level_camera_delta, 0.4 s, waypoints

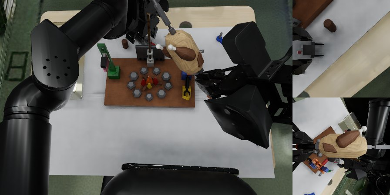R 95 523 191, -54 73 42, 68 7 73, 13. L -46 777 443, 5 100 -5, 70 0 72, 41. Camera 821, -6 96 29, 100 6 0

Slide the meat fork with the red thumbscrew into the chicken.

R500500500500500500487 L500501500500500500459
